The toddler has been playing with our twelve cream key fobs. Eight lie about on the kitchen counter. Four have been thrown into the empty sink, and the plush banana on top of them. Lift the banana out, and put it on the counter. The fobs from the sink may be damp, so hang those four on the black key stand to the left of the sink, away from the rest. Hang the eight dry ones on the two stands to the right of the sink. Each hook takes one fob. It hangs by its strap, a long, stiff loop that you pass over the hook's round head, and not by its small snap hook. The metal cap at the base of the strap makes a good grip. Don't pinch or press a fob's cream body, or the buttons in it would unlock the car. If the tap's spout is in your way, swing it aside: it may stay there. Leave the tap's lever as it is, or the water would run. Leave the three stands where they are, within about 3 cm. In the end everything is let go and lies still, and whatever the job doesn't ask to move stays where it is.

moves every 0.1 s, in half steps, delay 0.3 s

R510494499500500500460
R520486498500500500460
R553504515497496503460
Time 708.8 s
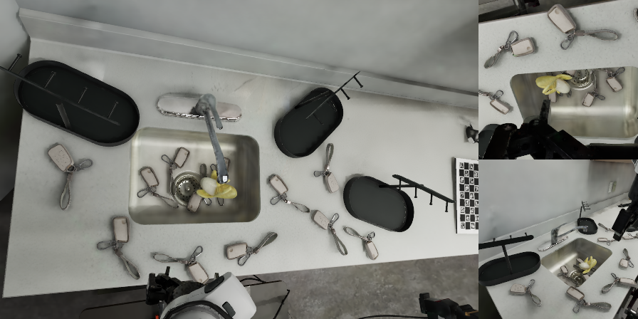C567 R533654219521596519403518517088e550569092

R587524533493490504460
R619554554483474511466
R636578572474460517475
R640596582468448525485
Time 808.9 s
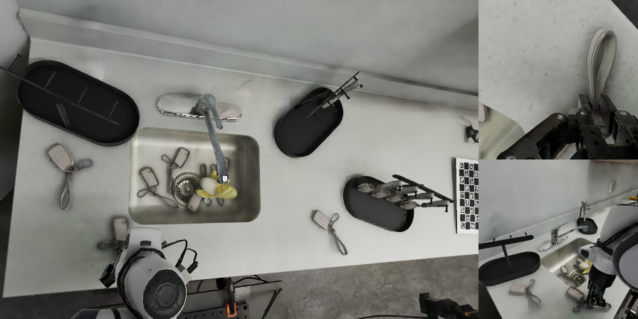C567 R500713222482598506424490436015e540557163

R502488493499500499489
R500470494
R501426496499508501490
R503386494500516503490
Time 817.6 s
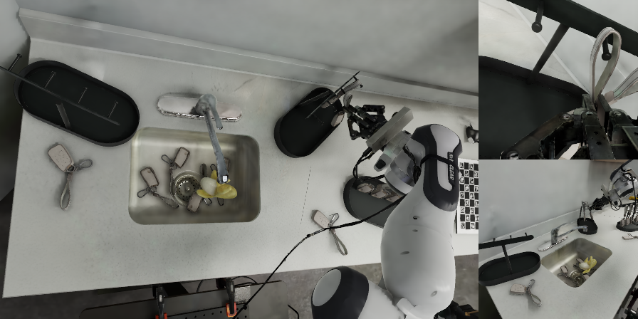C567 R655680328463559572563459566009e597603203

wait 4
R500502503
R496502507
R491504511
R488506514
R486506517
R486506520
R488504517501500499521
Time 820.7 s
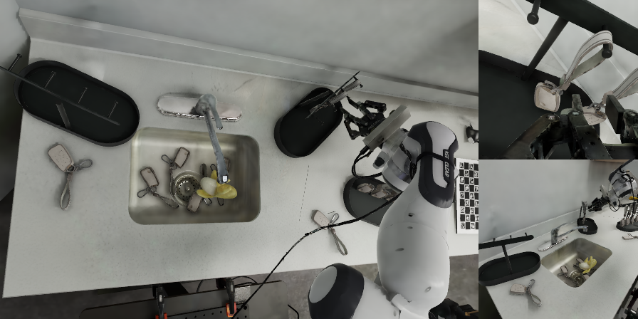C567 R657682329466561572557453567031e596603203

R457486303475410399500
R448496302471400406500
R448506300466394413500
R454514300463388422500
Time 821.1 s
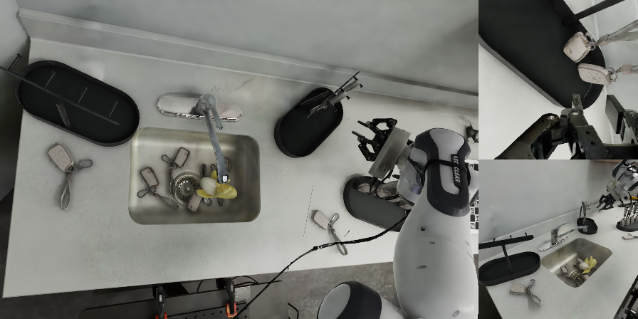C567 R664679310480579558508442581031e590590198

R458520301462384429500
R463528303459378440500
R464536304456374448500
R470546301455370460500
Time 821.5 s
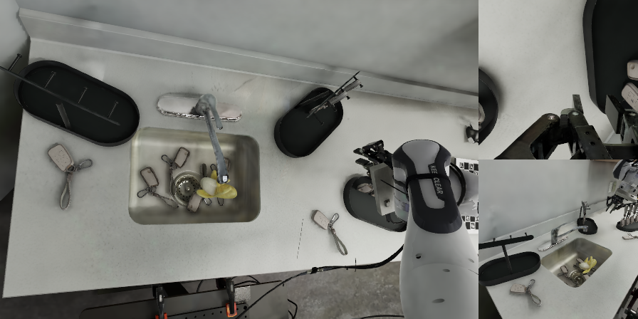C567 R662680287496593537445467577031e580576191

R472556301455368468500
R477566303458372479500
R481574307459378487500
R485578337469400494500
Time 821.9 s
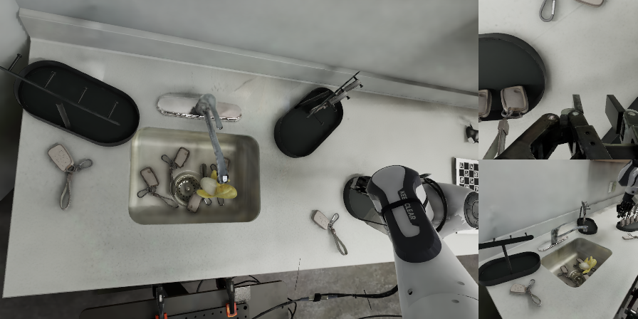C567 R662685263507598516406501533031e577569184

R485578367476418498500
R483566411484444501500
R480556444490464501500
R479538467493476501500
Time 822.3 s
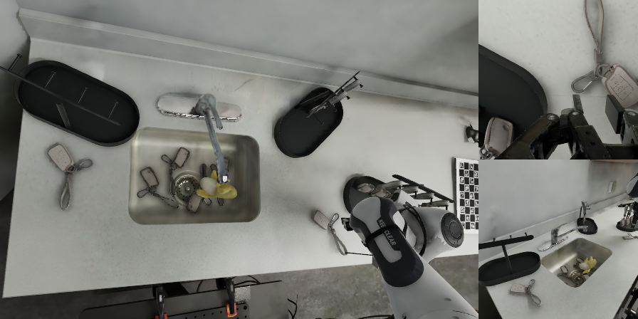C567 R663697240511599502403511479031e578567180

R481524477494482503500
R482514478496486501500
R485508476497488503500
R486506477497488503500
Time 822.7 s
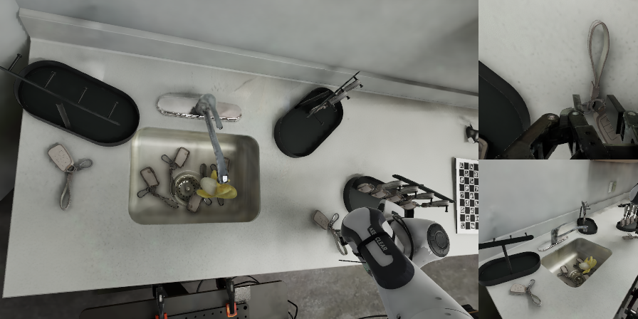C567 R663704233511599499407510465031e579568181

R485506476497488503500
R486504477497490503500
R486500483499494501500
R489496491
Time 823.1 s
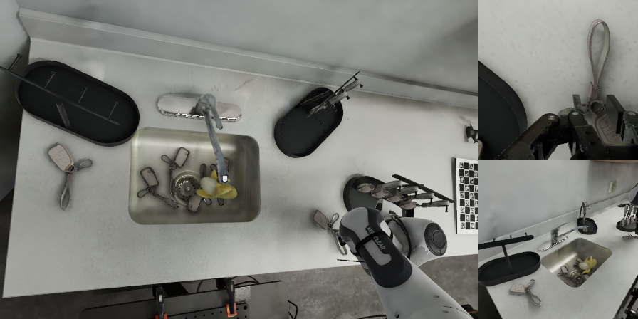C567 R663705233511599499408509462031e580568181

R492492497
R494490500
R497492500
R499496499
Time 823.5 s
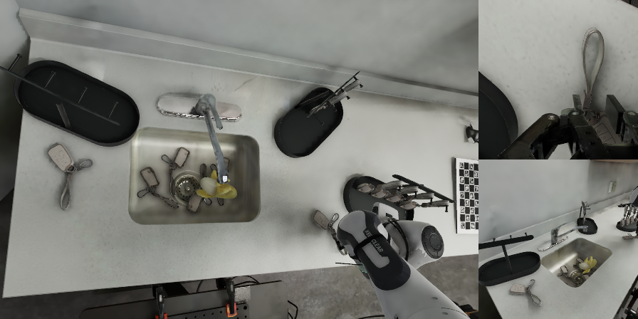C567 R662706231510599498409508459031e580568181

hold
hold
hold
hold
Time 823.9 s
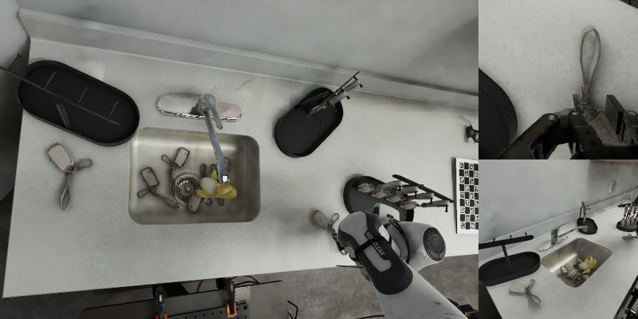C567 R661705231510600499409508459031e579567179

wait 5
R507512502
R510522502
R513536502
R515548505
R514550506
R514546509
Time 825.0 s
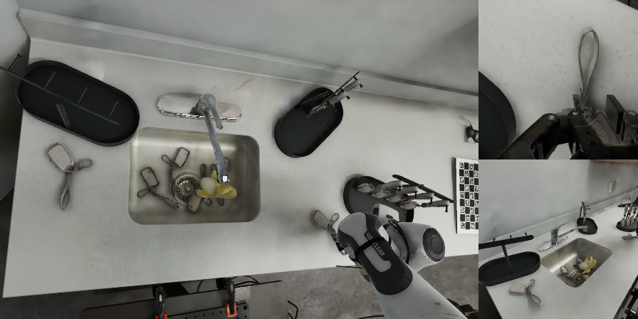C567 R661706230510600498409508459031e580568180

R511534512
R512522513
R512514516
R512508516
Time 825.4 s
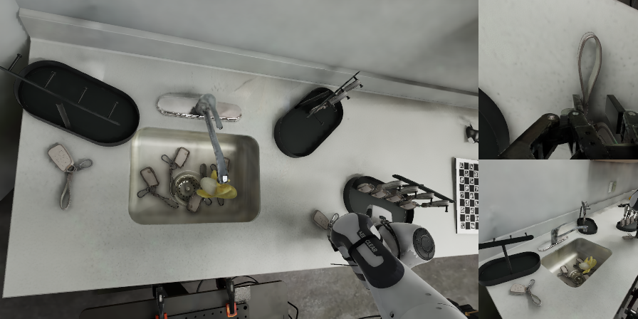C567 R661712229510599497409508459031e582570182

R511506514
R511506514
R510508513
R510508510
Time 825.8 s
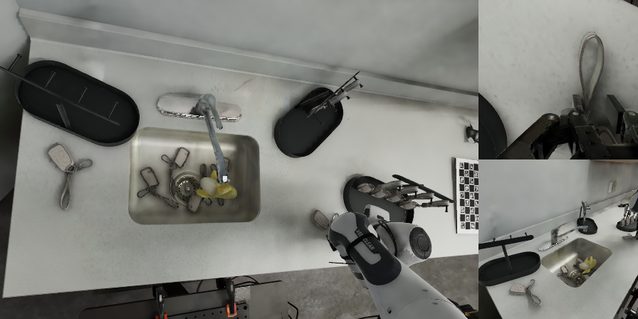C567 R661713229510599497409508459031e582571183

R507506507
R504504504
hold
hold
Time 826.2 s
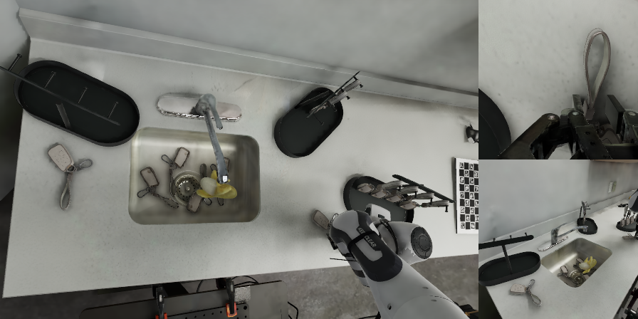C567 R662713230510599498409508459031e583571184

hold
hold
hold
hold
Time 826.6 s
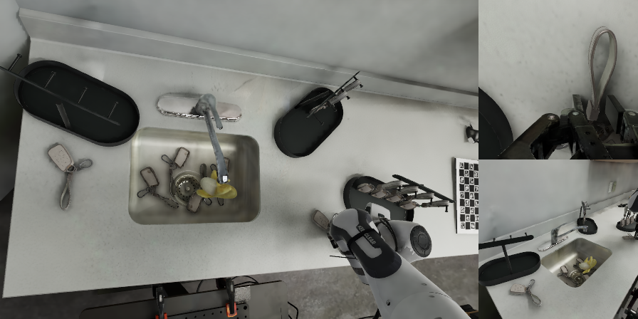C567 R663714231510599498409508459031e583572185

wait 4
R499498499500500500469
R499498499500500500469
R499498499500500500472
R499498499500500500483
R499498499500500500490
R499498499500500500490
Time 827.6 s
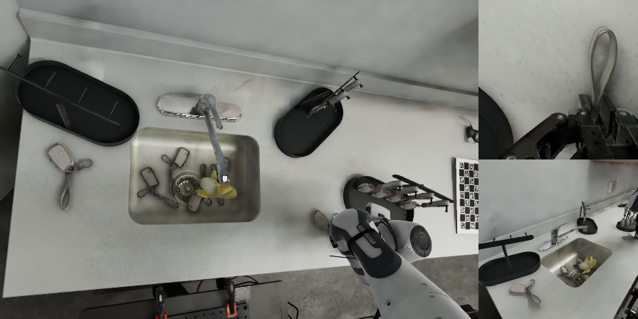C567 R663714231510599498409508459014e583572185

R497482500500500500490
R496464501
R494422508
R491384511
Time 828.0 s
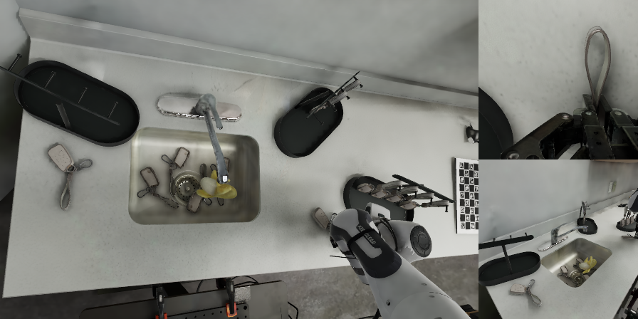C567 R663714231510599498409508459010e583572184

R485348528
R479324542496504501490
R473340567500542514490
R470364584502578526490
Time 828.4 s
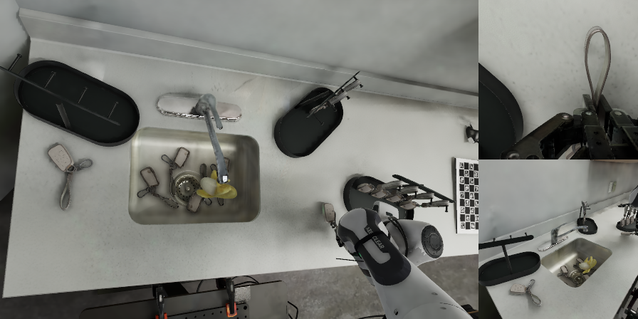C567 R663705233510599500410509458010e581569181

R476410593501608533490
R481450599499622540490
R485482600494630542490
R493502599488632545490
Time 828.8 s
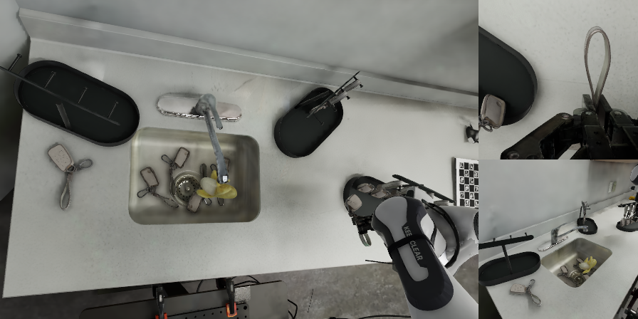C567 R659680244501600502402502479010e576563173

R495514596484632549490
R497516592481630552490
R494514589478628555490
R490512588476628559490
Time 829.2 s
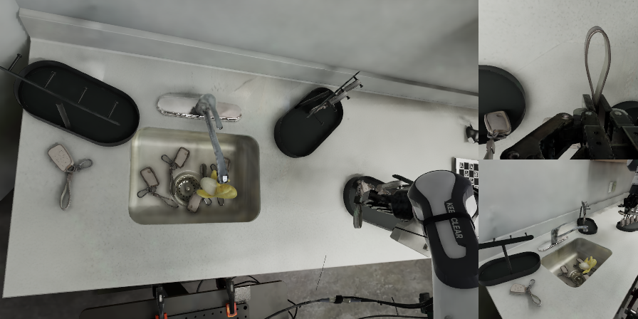C567 R653673258481598511411478541010e578567179

R480508586473624565490
R472506583470622570490
R456502578468616576490
R445500575467614581490
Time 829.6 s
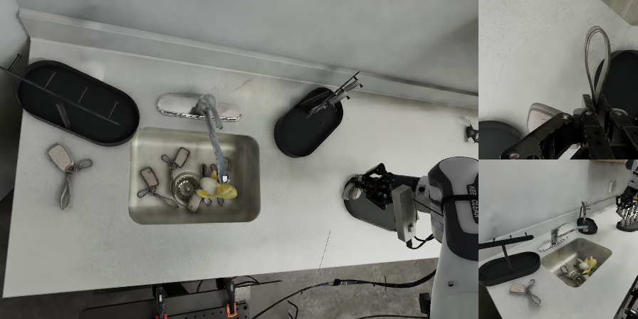C567 R650673271464590524464463585010e583573186

R434504575467604587490
R425512572469598591490
R442532567470580584490
R461550563473564576490
